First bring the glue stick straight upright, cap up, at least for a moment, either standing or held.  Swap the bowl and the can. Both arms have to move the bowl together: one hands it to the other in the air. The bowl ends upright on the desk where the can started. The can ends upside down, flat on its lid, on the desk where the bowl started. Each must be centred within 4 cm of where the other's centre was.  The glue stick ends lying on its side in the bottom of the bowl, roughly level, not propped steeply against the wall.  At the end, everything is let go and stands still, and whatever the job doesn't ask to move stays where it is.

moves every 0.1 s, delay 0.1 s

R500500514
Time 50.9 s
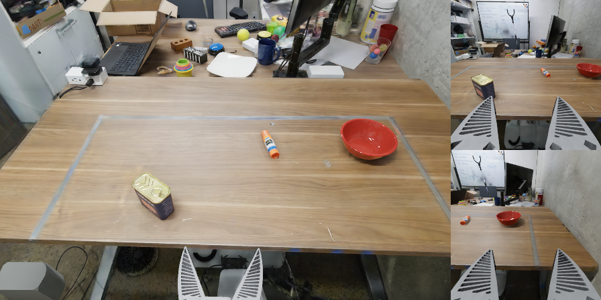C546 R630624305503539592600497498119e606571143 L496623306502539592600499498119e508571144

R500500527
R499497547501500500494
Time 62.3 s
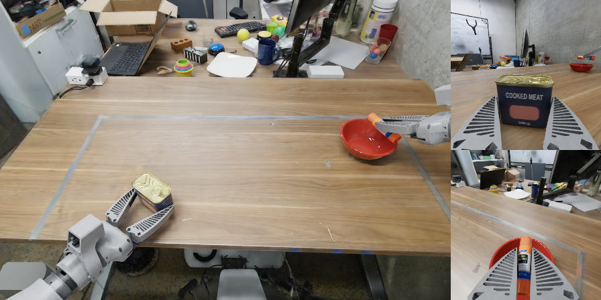C546 R607630404460558571587499550025e659590262 L453647352551518584586499449105e449592215

R494529505 L505459499506501509490
R493533506 L511449498512503518490
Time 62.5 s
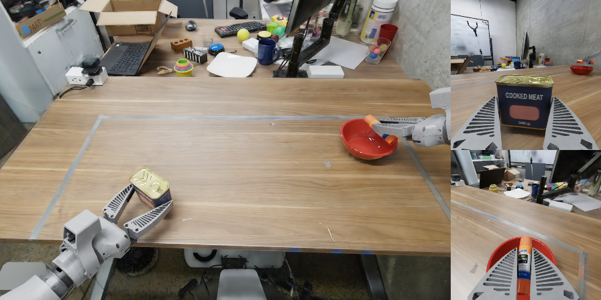C546 R606634405460558571587499550025e658591262 L452640353550517585586502449105e448591211

R493531505 L534451494519504529490
R493527504 L550458492524503535490
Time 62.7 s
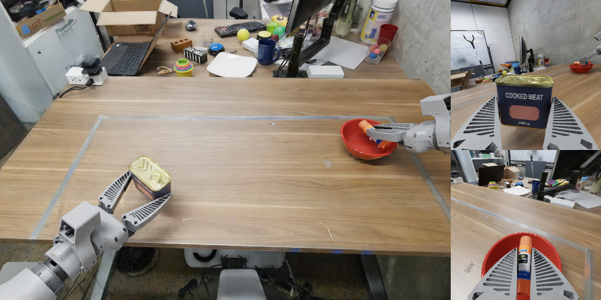C546 R605640406460558571587499550025e656593263 L455629353548516586583521449105e447588206

R495520503 L560471489525504536490
R496515502 L558483490525503536490
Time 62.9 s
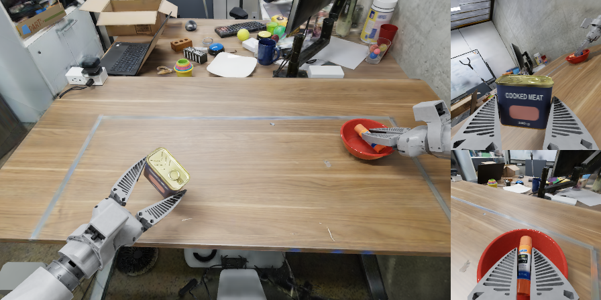C546 R604645407460558571587499550025e654594263 L466622352546514588572552454105e448588199

R499508501500500500523 L552490492523501533490
R499503500500500500523 L549492493522501531490
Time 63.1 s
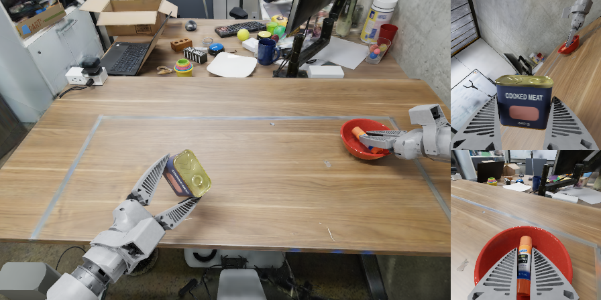C546 R603647408460558571587499550026e653595263 L477619350544511589554576464105e451591195

R502493497500500500520 L545493494521500530490
R504485493 L543493495521499530490
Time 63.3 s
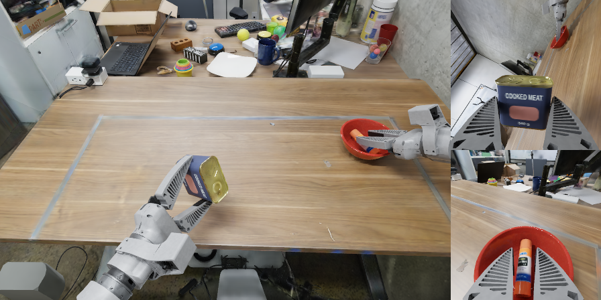C546 R603647408459558571586499550044e653595263 L487618348543507590533591477105e456595191

R514472487498504503500 L542493495520498530490
R521465483497507507500 L540493496520497530490
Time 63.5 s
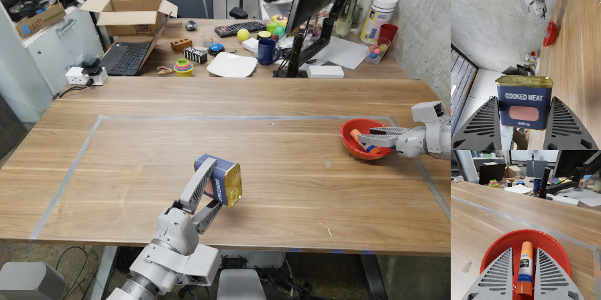C546 R604642406459557571587501550046e655594262 L497618346542504591511599491105e462598188

R534479479493516517500 L539492496520497531490
R544495477490525525500e493525470 L538492496520496532490
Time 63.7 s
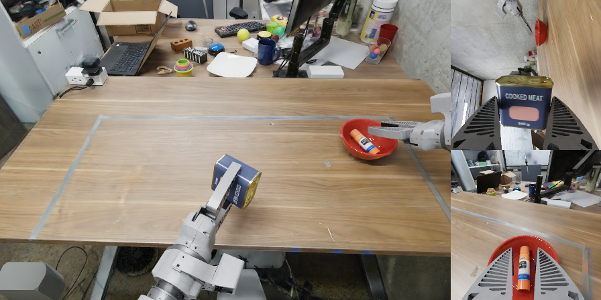C546 R609632404460554574590510542046e657595259 L506618345541500591487599505105e468601185

R540516477489522524500e484529471 L538491496521495532490
R525528477490517523500 L539490496521494532490
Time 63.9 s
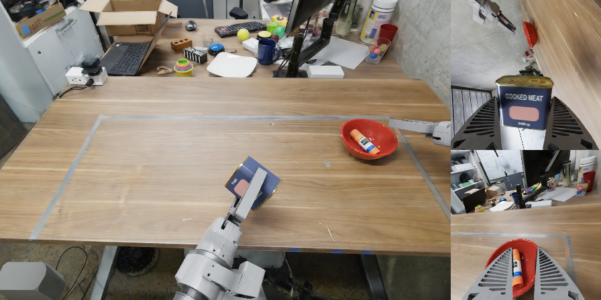C546 R620629402464551578593528524046e656599254 L516618343539497592463591519105e472603183

R521522485493512516500 L540491496520493533490
R516518489496507509500 L542491496520493534490
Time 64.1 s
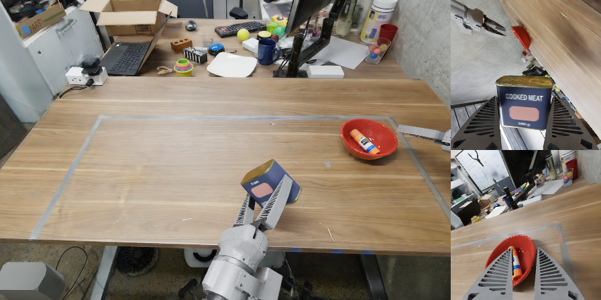C546 R625633398465550579589543512046e653603249 L527618342538493592442576529105e477604182

R510509494498503504500 L544496496520492534490
R504505497 L545504496520491534490
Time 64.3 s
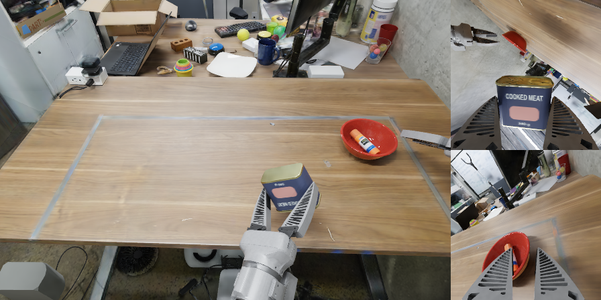C546 R628635397465550579588547508046e652605247 L538619340536490593423553536105e482607182

R502501499 L537512498517492528490
R502501499 L529518500513494522490
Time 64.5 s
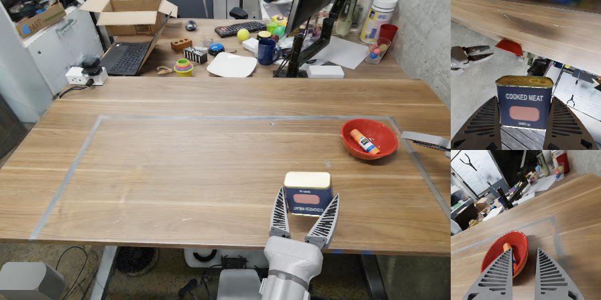C546 R628636396466550579587548508046e652605247 L549623338535486593411528537105e486609185

R502501499 L518520501509495515490
L509517501508497511490e443500568
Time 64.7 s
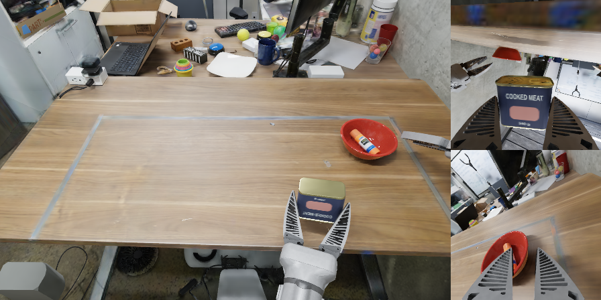C546 R628636396466550579587548508046e652605247 L555629338532485593407514534105e486612191

L500520503506499509490e459499559
L493521507505500505490
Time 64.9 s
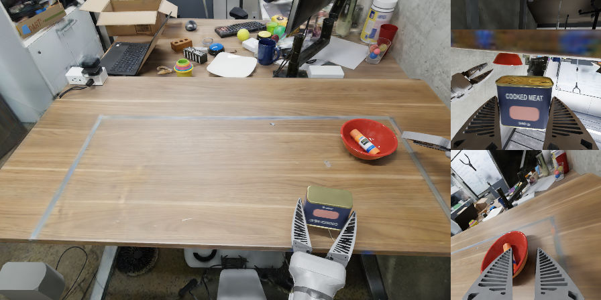C546 R629636396466550579587548507046e652605247 L558635337532484593406506533104e478612202

L497515504503500501490
L499509502e500502519
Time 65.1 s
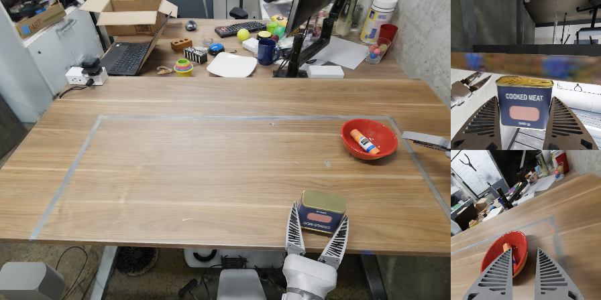C546 R629636396466550579587548507046e652605247 L557640337533483593406503533104e476613208

L499500502502500500517e496500517
L497494504502500500517
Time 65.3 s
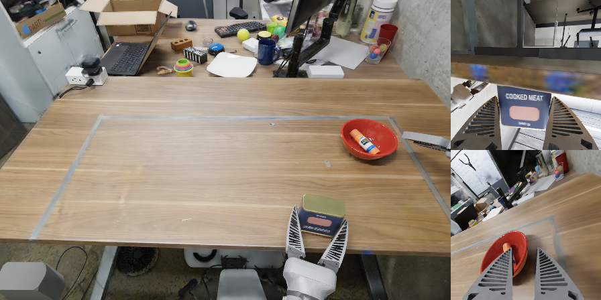C546 R629636396466550579587548507046e653605247 L557643337533483593406503534104e476613211

L498492502502499499515
L500494501
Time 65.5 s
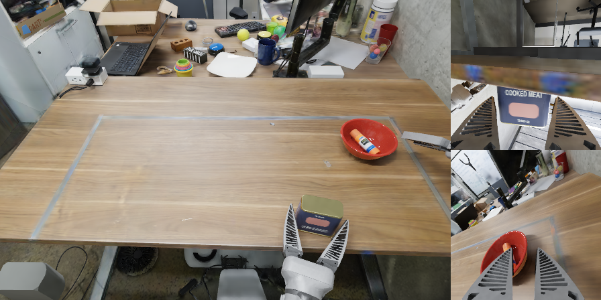C546 R629636396466550579587548507046e653605247 L556643338533483593406503534117e475613213

L501495500e498499505
L500496500e497499505
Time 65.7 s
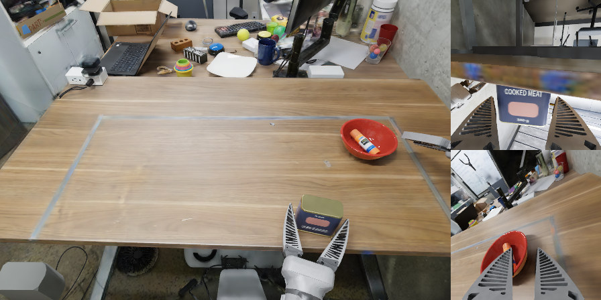C546 R629636396466550579587548507046e653605247 L557642338532482593406503533118e475613213

L498496502
L499498501
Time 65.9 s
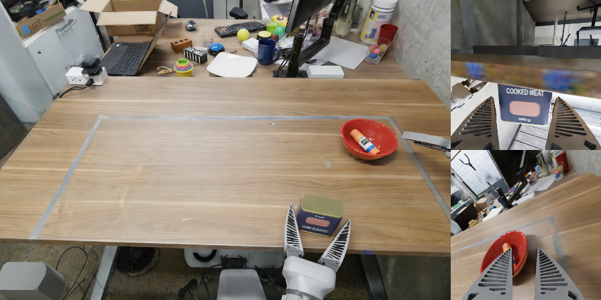C546 R629636396466550579587548507046e653605247 L557642338532482593406503533118e475613214

hold
hold
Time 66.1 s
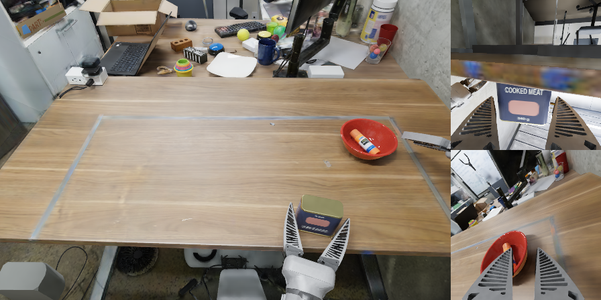C546 R629636396466550579587548507046e653605247 L557641338532481593406503533118e475613214

hold
hold
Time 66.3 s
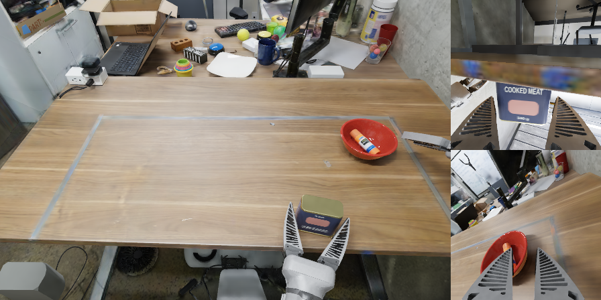C546 R629636396466550579587548507046e653605247 L556641338532481593406503533118e475613214

hold
R497505507 L497494491
R495510513 L493488482
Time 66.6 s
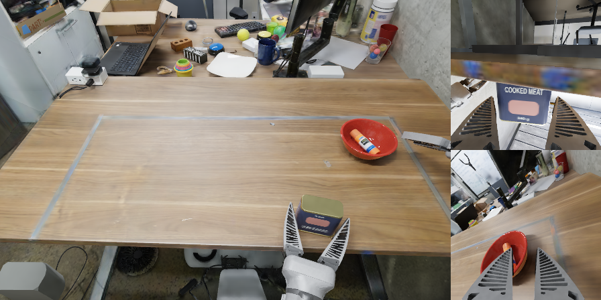C546 R629637396466550579587548507046e652605247 L556640337532481593406503533118e474612213

R490513521 L486473477
R489513525 L480460476e459472480
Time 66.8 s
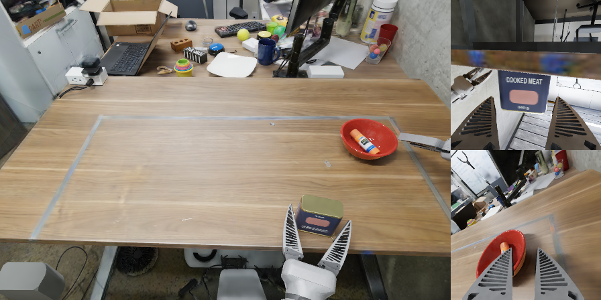C546 R628640399465551579587548507046e651604249 L554636334532480593406503533118e471610210

R490511524 L481457485490503484500e458468488
R491508522 L484460496481506468500
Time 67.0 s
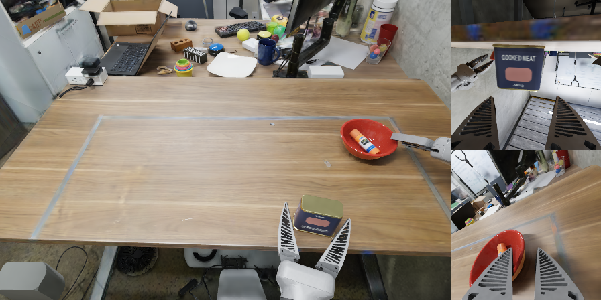C546 R626644403465551579587548507046e649604253 L549627331530482593406509532118e463605207

R493505516 L491465504480506462500
R494502512 L494472510479505461500
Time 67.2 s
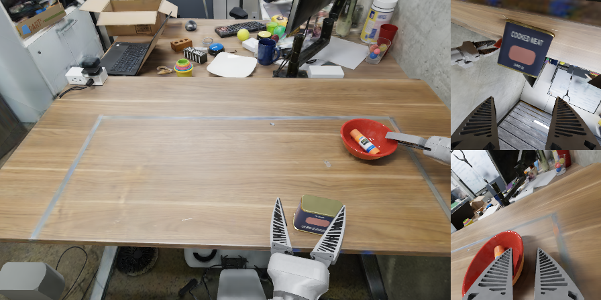C546 R625646407466551579587549507046e647603256 L545619332529488595413539532118e456599206

R496501507501500500460 L495479516480503462500
R497499504501500500460 L498483518481501463500
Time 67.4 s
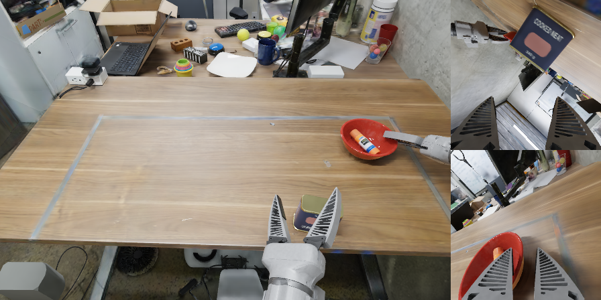C546 R625647408466551579587549507036e646603257 L542615335529496596429566524118e452595207

R497499503501500500476 L499487519482500464500e500500500
R498500502500500499492 L499489520483499465500e504504498
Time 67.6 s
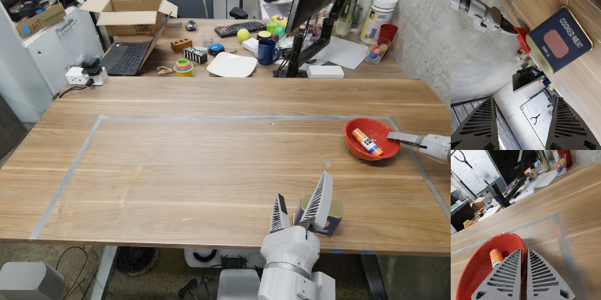C546 R624646409465550579587549507009e646603257 L540612340528503596450586512118e450593208

R498500501500500499492 L500493518483497464492
R498501500500500500492 L500492519484496464492
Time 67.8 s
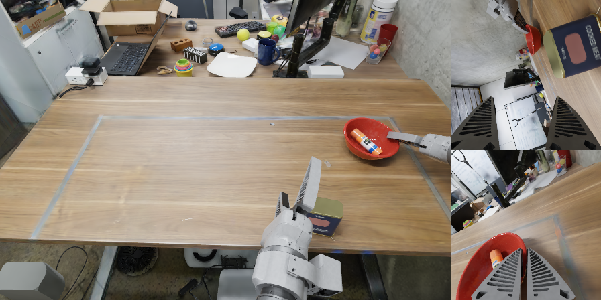C546 R624646409466550580587549507009e646603257 L538612344527509596474596498116e451594208

R498493500 L499492522483494462486
R499486500 L499494523482493461491
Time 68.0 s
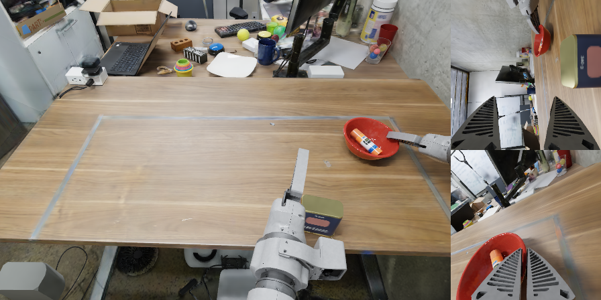C546 R624646409466550579587549507009e646603257 L537613349527515595500599484107e454598208

R493474500 L498494525481491459487
R490464501 L496495526481489458491
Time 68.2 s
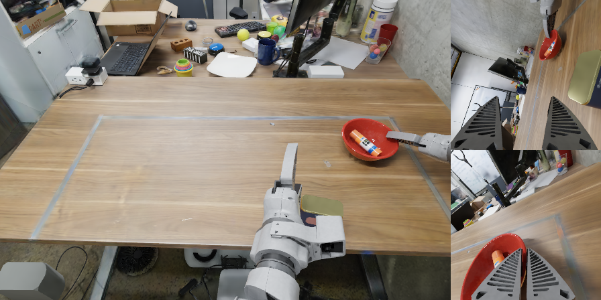C546 R623644409466551579587548506009e646602258 L537614353527522594529591470097e460603208

R472465500 L496495527481486458487
R458471498 L496497527481485459491
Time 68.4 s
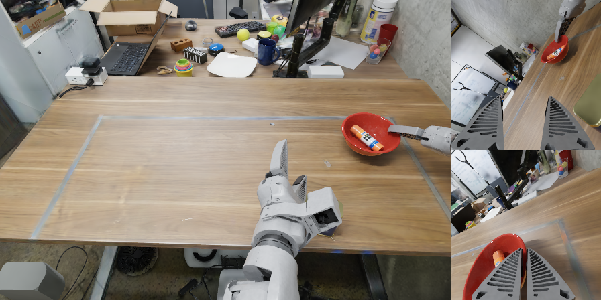C546 R620638409466551579588548506008e645602258 L535615358527529592556573461088e470609210

R448478497 L496495529482483459486
R446483497 L496498529482482459491
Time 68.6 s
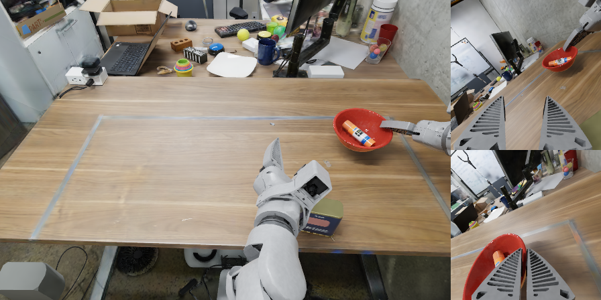C546 R612633408467551579588548506008e641604259 L534616363525535590578547460078e482615214

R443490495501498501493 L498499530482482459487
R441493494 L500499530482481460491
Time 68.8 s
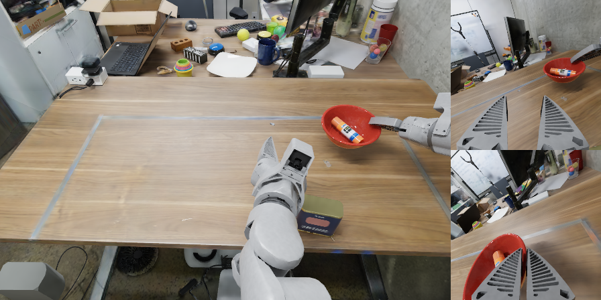C546 R602631408467551579588548506006e636605259 L532618369524540588593517467068e496618222

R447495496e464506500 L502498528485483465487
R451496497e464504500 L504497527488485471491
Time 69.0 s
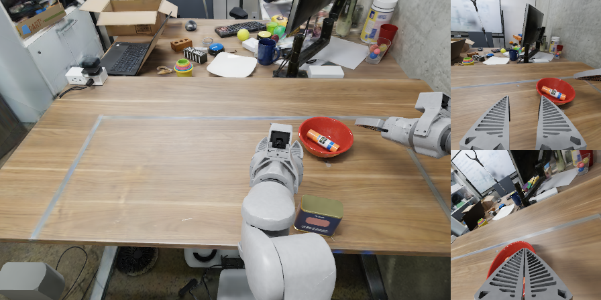C546 R590630407466550579588548508000e630606259 L531620374523546586597488480058e511618231

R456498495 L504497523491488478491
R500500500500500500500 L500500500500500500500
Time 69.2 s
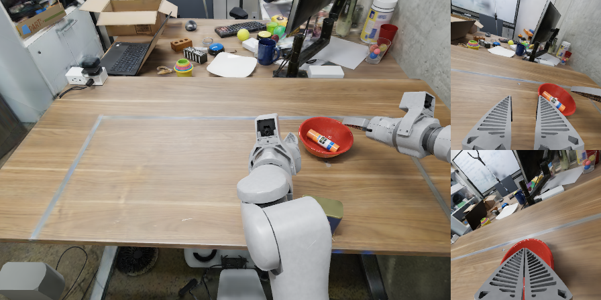C546 R581630407465550579587548508000e624607260 L531621379523549584595469492050e520615238

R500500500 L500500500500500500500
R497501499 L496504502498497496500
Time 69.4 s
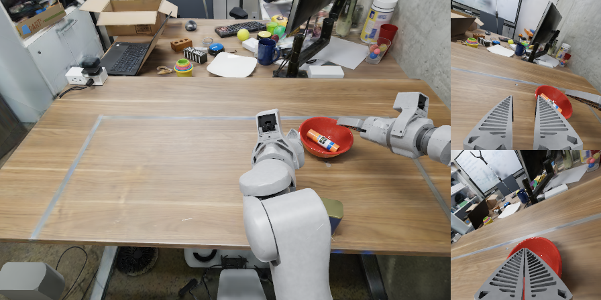C546 R580630407465550579587548508000e622607259 L531621379523549584595469492046e521614240

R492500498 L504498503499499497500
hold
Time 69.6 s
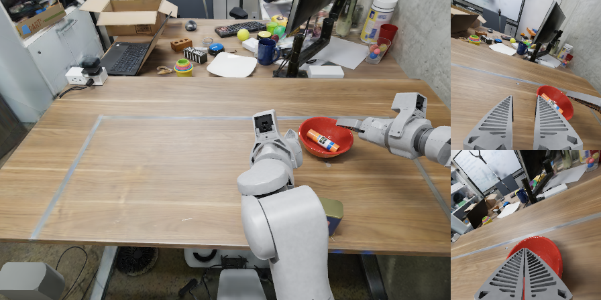C546 R579630406465550579588548508000e622607259 L532621380523549584594466494046e523614240

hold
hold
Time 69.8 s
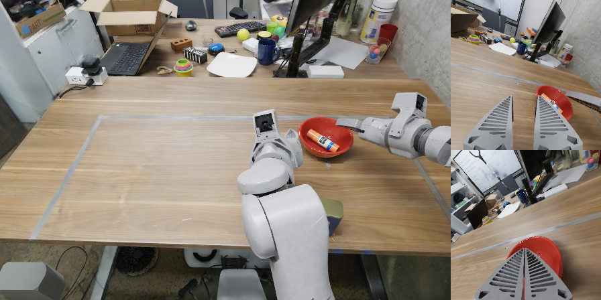C546 R579630406466550579588548508000e622607259 L532621380523550584594466494046e523614241

hold
R513504496500500501518
R525508492500500501518
R539512489499501500540
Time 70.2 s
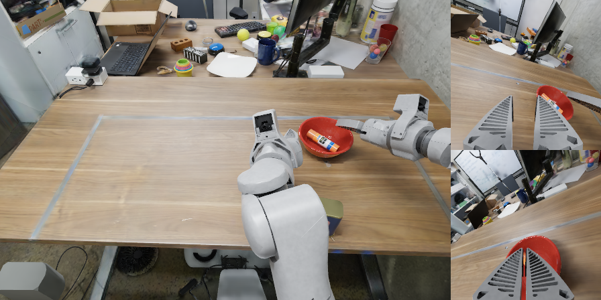C546 R581631405465550579587548508010e623608258 L531621380523550584594466494046e523614241

R542515486499500500529
R534513488500500500516
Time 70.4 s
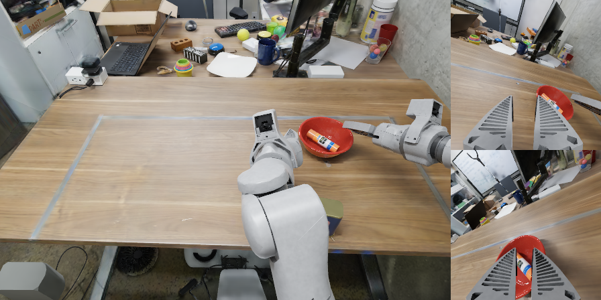C546 R589633403465550579587549508036e628609255 L531621380523550584594466494046e523614241

R525511491499500500505
R513505496
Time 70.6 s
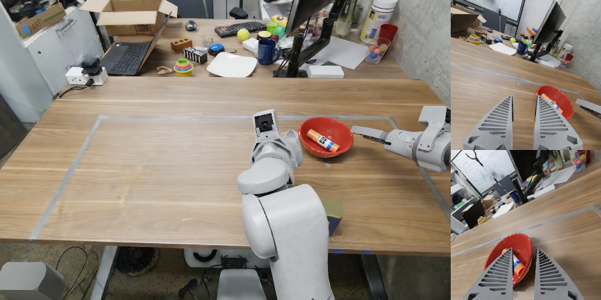C546 R595635401465550579587549508045e631610253 L532621380523550584594466494046e523614241

R506502499
R502501499
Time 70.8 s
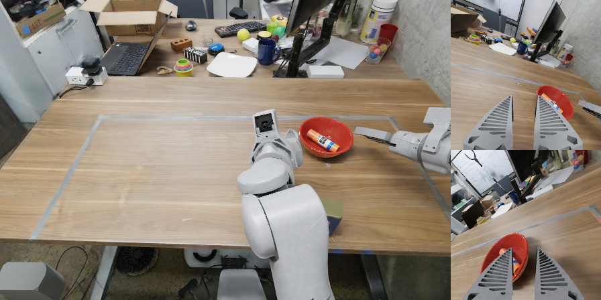C546 R597635400465550579587549507046e633610252 L532621380523550584594466494046e523614241

R502501499
R502501499
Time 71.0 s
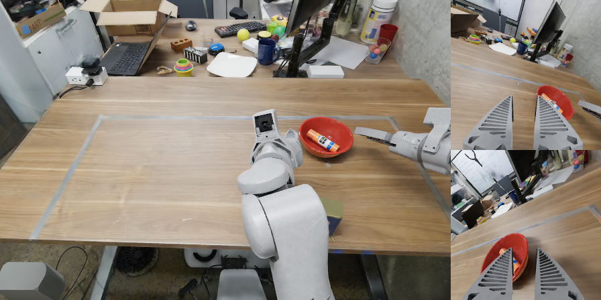C546 R597636400465550579587549507046e633610252 L532621380523550584594466494046e523614241

R502501499
hold
